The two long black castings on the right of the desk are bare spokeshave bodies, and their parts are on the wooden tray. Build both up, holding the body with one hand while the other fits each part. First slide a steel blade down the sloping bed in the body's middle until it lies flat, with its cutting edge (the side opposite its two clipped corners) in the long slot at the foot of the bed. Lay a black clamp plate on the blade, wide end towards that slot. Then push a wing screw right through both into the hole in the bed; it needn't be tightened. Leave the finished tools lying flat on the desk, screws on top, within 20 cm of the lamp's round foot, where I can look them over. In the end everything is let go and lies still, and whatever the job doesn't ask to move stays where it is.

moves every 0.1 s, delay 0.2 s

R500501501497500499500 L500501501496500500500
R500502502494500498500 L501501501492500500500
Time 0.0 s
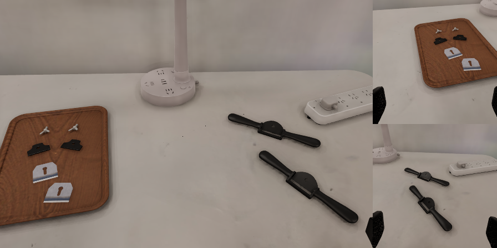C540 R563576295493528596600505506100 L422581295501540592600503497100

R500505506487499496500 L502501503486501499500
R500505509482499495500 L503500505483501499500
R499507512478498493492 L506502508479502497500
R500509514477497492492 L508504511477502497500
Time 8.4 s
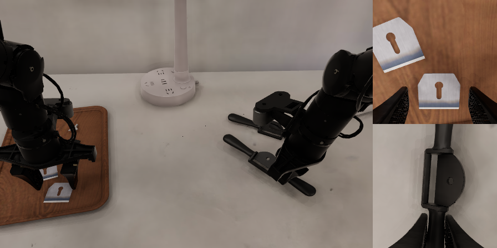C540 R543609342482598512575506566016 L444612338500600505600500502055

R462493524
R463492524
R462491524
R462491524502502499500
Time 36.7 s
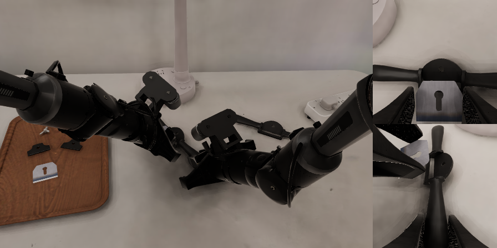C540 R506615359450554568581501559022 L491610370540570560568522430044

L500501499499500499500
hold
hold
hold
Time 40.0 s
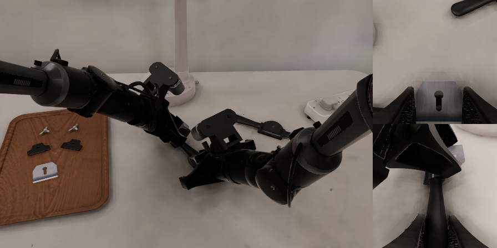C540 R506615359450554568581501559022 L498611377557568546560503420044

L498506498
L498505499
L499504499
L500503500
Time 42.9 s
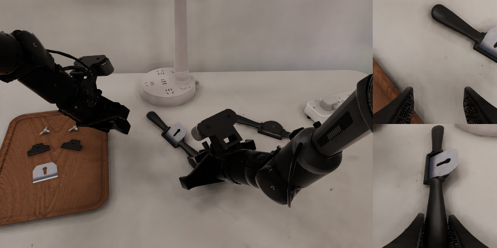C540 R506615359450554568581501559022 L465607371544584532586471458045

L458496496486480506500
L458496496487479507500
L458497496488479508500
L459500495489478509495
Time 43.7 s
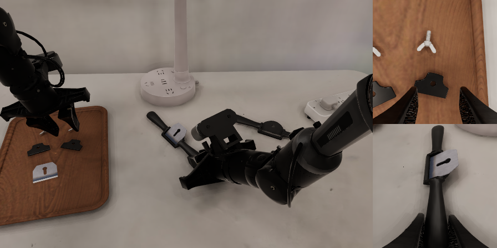C540 R506615359450554568581501559022 L441605369521595523597477506038

L475504497494486508500
L477505498495487508500
L478505498496488508500
L480506498496490507500
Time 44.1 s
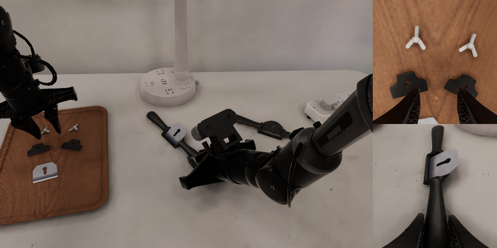C540 R506615359450554568581501559022 L431606368507598518595488528034

L484507499497492506500
L486507499497493505500
L487506499497494505500
L489506500498495505500
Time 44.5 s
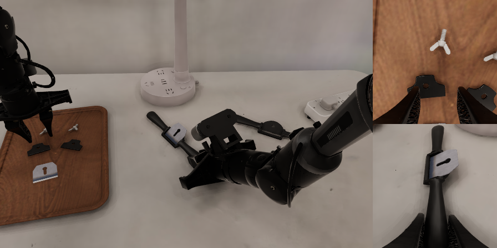C540 R506615359450554568581501559022 L427608368500599515592494538034

L491507500498496504500
L493507501499497503500
L495504500499499503500
L496502500
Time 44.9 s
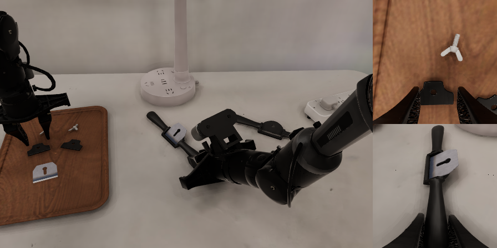C540 R506615359450554568581501559022 L425611368496599513590497543034

L496500500
L496500500
L496500500
L496500500
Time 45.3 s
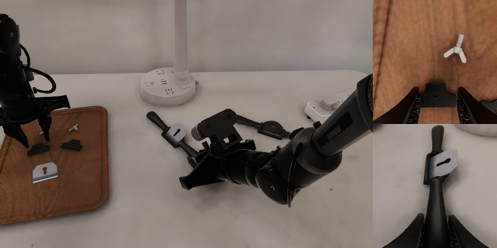C540 R506615359450554568581501559022 L424611368496599513590498543034

L497500500
L498499500
hold
hold
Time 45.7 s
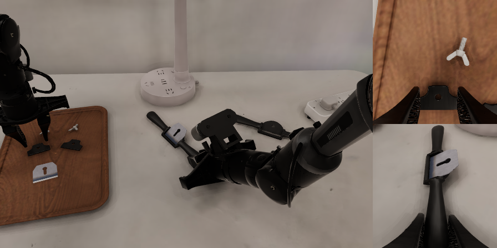C540 R506615359450554568581501559022 L423611368494599513590500543033

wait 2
L499504500
L499507501499499499500
L499509502
L499507501
L500506500
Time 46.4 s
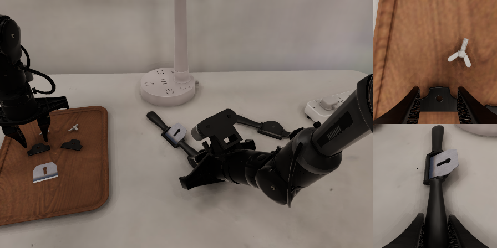C540 R506615359450554568581501559022 L423612368494599512590500543033

L500506500
L500506500
L500506500
L500506500
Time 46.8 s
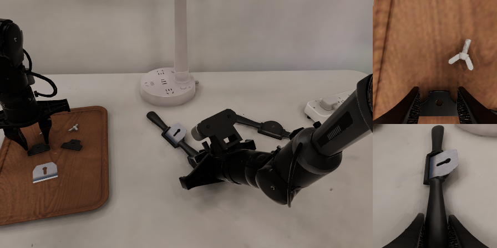C540 R506615359450554568581501559022 L423614368494599511590501544033

L500504500
L500503500
L500503500
L500503500
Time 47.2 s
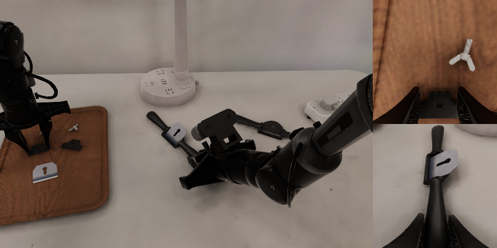C540 R506615359450554568581501559022 L423615368494599511590501544033

L500502500501500499495
L499502500500500500495
L500501500500500500495
L501501500500500500495
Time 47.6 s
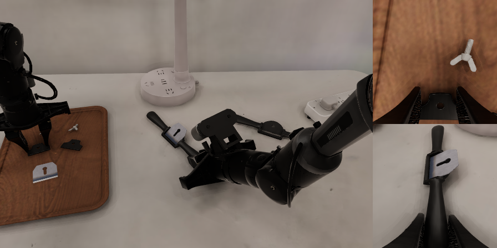C540 R506615359450554568581501559022 L423615368494599511590501544032

L501501500500500500495
L501501500500500500495
L500501500500500500495
L501501499500500500495
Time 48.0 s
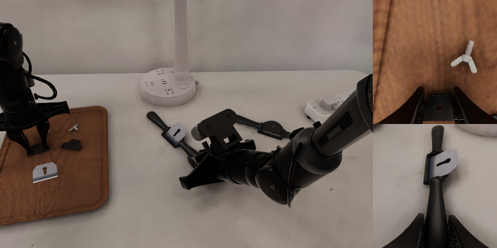C540 R506615359450554568581501559022 L423615368494599512590500544024

L501501499500500500495
L500501499500500500495
L500501499499500500508
hold
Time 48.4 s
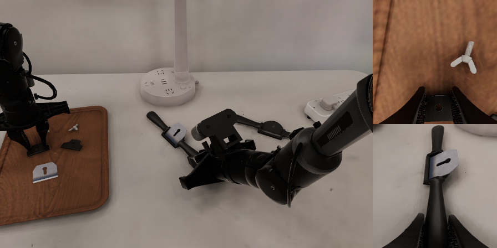C540 R506615359450554568581501559022 L423615368494599512590500544023

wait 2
L500492499500501500500
L500483498
L509472498503507497500
L518461499506513494500
L528463501508519491500
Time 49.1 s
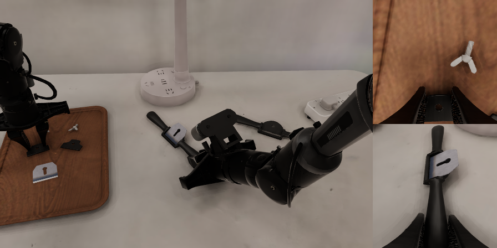C540 R506615359450554568581501559022 L423615368494599512590500544023

L534472502508522490500
L538483503509524490500
L540488504510525490500
L541488505511525491500
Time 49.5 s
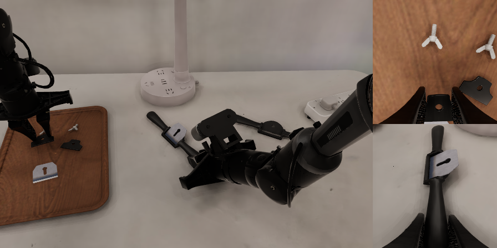C540 R506615359450554568581501559022 L430607367506599516596490527023

L542487506512524491500
L542486506514524492500
L543486506515524493500
L543486506516524493500
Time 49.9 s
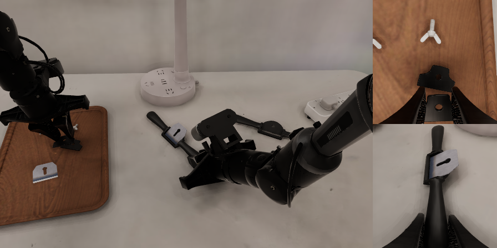C540 R506615359450554568581501559022 L442607366520596520598479500023

L544485506516523494500
L544485506517523495500
L544485506517522495500
L544485506518522496500
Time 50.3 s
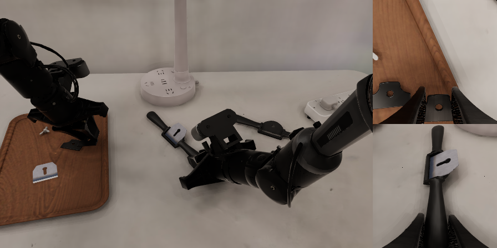C540 R506615359450554568581501559022 L455607366533591525593474473023

L545485506519521497500
L545485506520521498500
L546485505520521498500
L545486505521520499500
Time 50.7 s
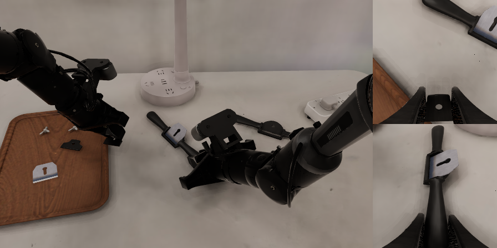C540 R506615359450554568581501559022 L468607367544585530582476448023

L543487505520518500500
L531490505515512500500
L526492505512510501500
L523494505511508501500
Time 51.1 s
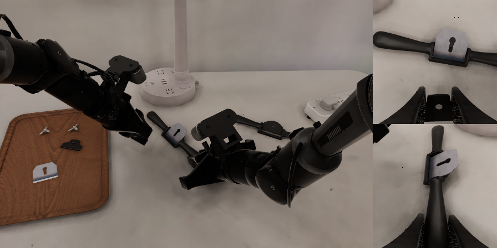C540 R506615359450554568581501559022 L482605367551578535568488427023

L521494505511508501500
L516492505508506500500
L513495504506504499500
L511497505504502499500
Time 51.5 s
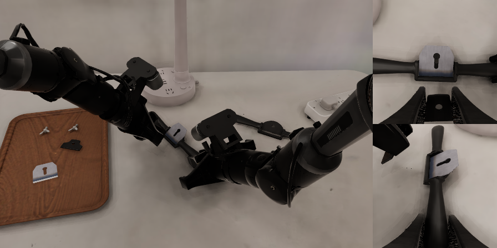C540 R506615359450554568581501559022 L488606368553576538561497421023

L510497507504501499500
L511497506504501499500
L509494506504501499500
L509493506504501499500
